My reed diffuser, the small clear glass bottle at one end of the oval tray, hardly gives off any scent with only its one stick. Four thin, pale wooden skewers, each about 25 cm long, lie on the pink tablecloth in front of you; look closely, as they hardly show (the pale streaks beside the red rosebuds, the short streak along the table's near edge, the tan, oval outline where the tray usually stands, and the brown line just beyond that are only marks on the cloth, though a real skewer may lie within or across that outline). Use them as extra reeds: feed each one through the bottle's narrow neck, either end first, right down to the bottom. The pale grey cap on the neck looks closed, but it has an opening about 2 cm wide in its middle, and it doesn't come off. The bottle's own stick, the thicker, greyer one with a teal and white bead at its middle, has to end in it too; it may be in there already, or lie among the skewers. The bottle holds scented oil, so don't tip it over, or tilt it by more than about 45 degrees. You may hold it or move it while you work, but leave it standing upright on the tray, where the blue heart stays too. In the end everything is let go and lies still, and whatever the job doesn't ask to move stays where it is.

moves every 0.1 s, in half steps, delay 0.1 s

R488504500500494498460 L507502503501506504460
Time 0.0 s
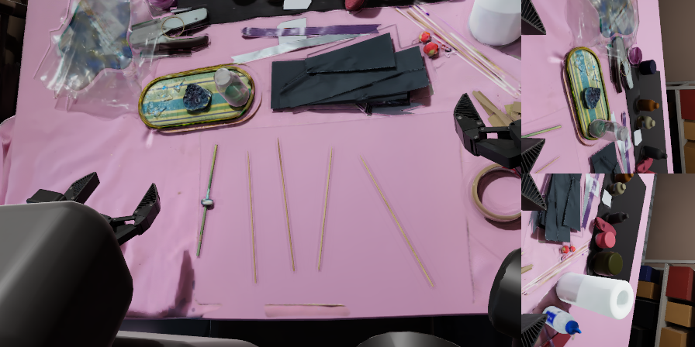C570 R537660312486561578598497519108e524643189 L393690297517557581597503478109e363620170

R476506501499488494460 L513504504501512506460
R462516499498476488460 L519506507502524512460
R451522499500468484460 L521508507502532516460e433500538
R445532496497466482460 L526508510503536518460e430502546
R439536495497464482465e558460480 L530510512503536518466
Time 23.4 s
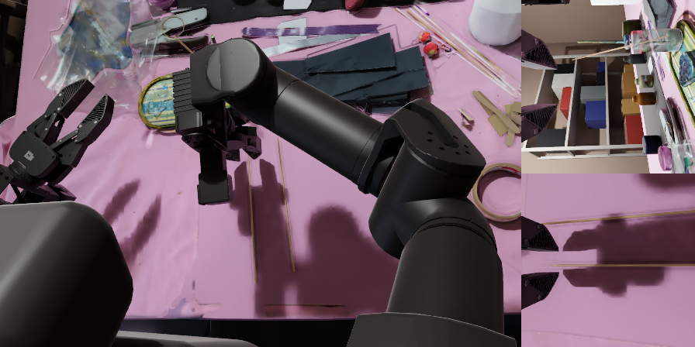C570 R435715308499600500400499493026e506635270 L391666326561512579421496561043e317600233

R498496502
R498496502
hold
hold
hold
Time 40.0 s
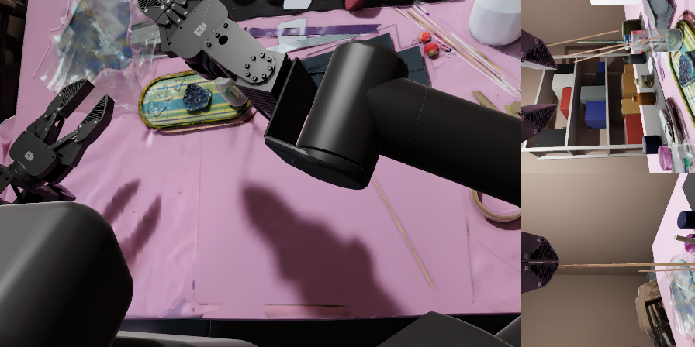C570 R424631342429514569431503428002e547624259 L391666326561512579421496561043e317600233

R483510506505500505499
R492518503
R498522498500500502499
R502532498
R501540496
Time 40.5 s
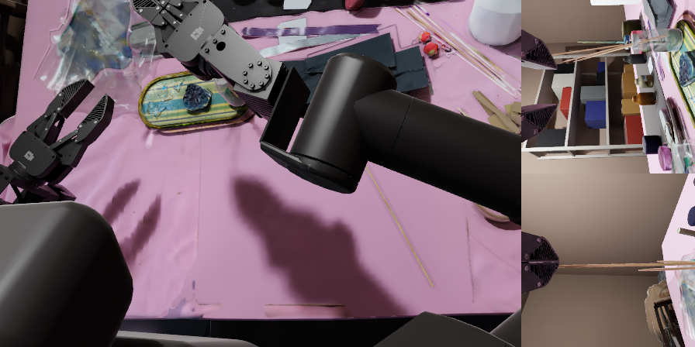C570 R422634343428510569431503428002e545627258 L391666326561512579421496561043e317600233

R503550495
R503558493
R505564493
R505566493
R505562493
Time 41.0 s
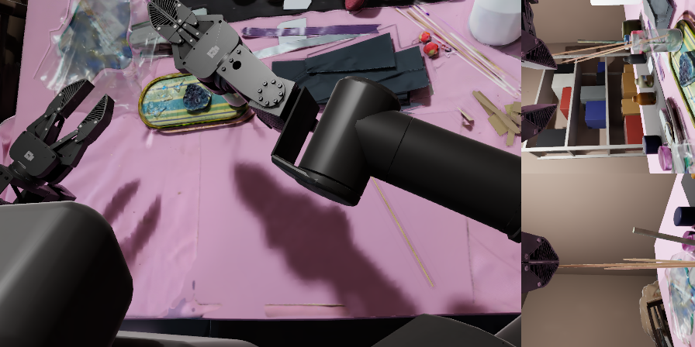C570 R423646343428510569431503428002e544630255 L391666326561512579421496561043e317600233

R505558493
R503546495
R503538495
R501522496498500500516
R499512496498498500516
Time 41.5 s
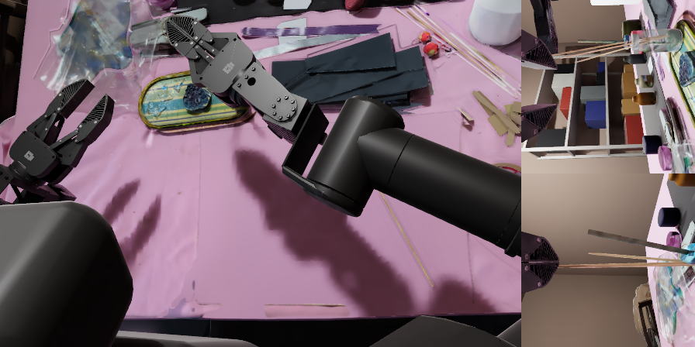C570 R424655342429510569431503428003e543632252 L391666326561512579421496561043e317600233

R499502496500498500513
R502500498500500500505
R520488483495502497500
R538476470491504493500
R553484464486504490500
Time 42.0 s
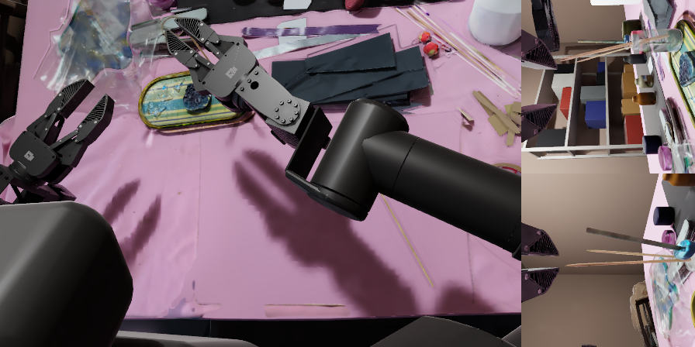C570 R428654338429515569430501428016e547630250 L391666326561512579421496561043e317600233

R559500463484504488500
R563510461484504486500e550464469
R541504476491502491500e529480476
R537516479491504491500
R548532471484504490500
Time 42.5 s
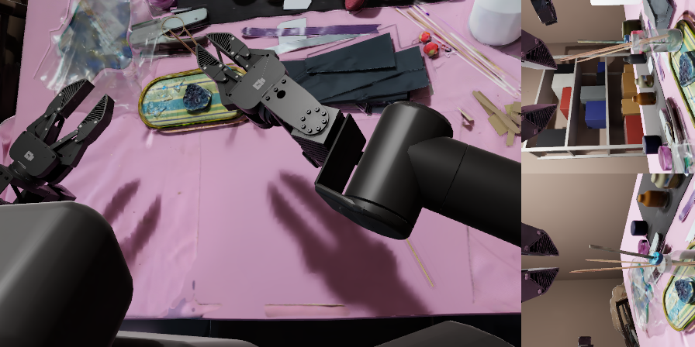C570 R440655331433529568428499430016e558622245 L391666326561512579421496561043e317600233

R560538467482504486500
R542526480489504492500
R536528483491504491511
R545540475484504490511
R555548472482506486509
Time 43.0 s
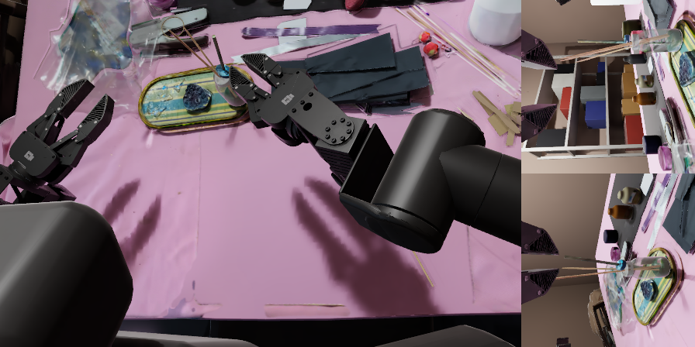C570 R451664324438544565426496433023e563616241 L391666326561512579421496561043e317600233

R536530483488504490500
R534532483489502492500
R544542480486504490500
R553554476484506486500
R534538483488504490500
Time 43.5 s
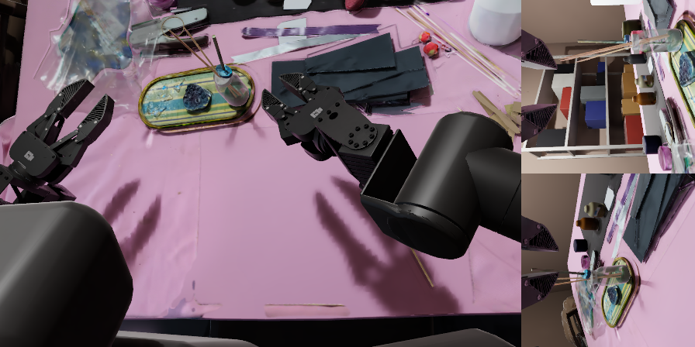C570 R462674319445557561423495436026e567612239 L391666326561512579421496561043e317600233

R532540485487504492500
R540550480484504488500
R551560479482504486500
R532538485489502492500
R531540488486504490500
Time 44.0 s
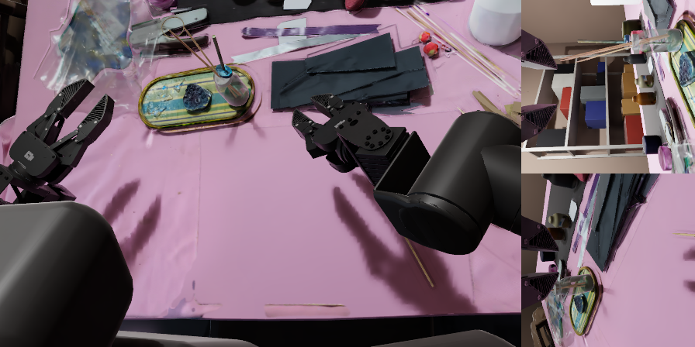C570 R470685314452569555421494439026e567611238 L391666326561512579421496561043e317600233

R536552483482506486500
R535548487484506486500
R533550487480506485500
R534556485475506483500
R531552490473506482500
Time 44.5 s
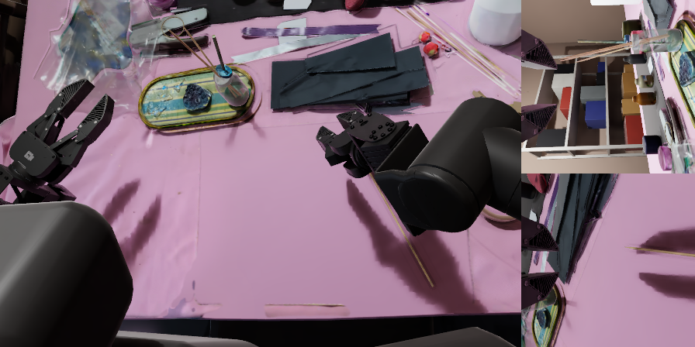C570 R479698310465583543417494445026e565613242 L391666326561512579421496561043e317600233

R525546492473506480500
R518538499475506481500
R514534500475506483500
R508520501486504488500e469522527
R506516501486504488500e466522529
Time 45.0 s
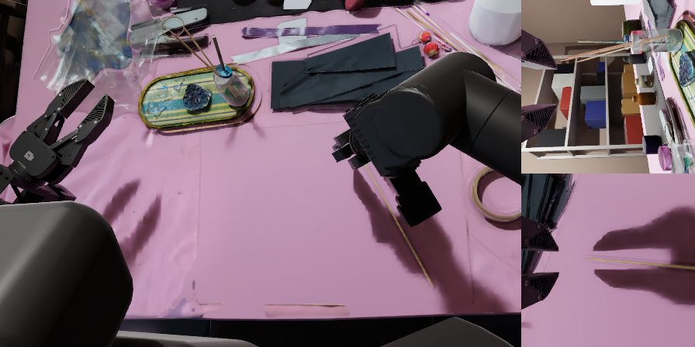C570 R484708308481595525414496450026e556619252 L391666326561512579421496561043e317600233

R507520495480506487500
R505516503484504490500
R503514504484504490500
R506514499482504486500
R502512502484504486500
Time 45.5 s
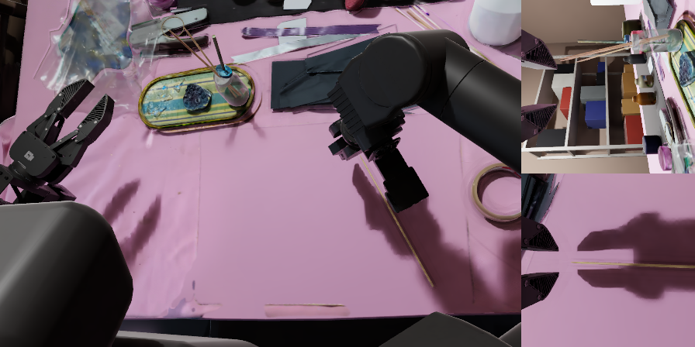C570 R485712307492599510411497455026e548622260 L391666326561512579421496561043e317600233

R502508502491502491500
R502510500491502495500
R504512497489502493500
R504510499491502493500
R502506500
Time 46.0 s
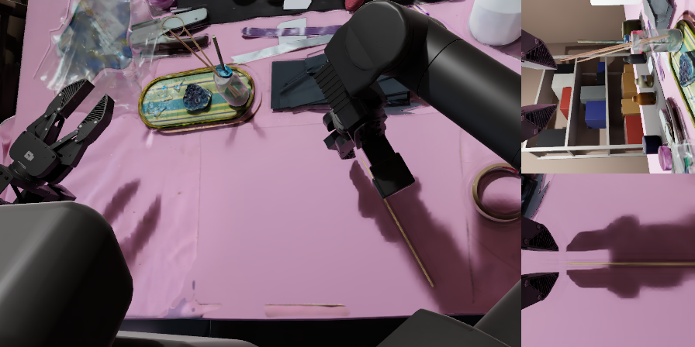C570 R485714307498600501410499457026e542623266 L391666326561512579421496561043e317600233

hold
hold
hold
R507510491
R512518484499500496500
R510528482
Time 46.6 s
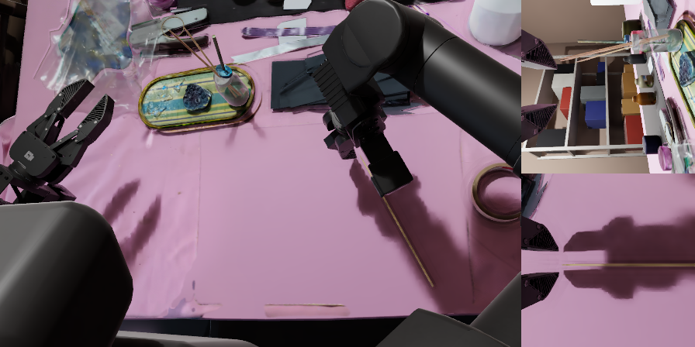C570 R487716306499600501410500457026e541623266 L391666326561512579421496561043e317600233

R506536487
R503532492
R501524494
R500516498
R500512498
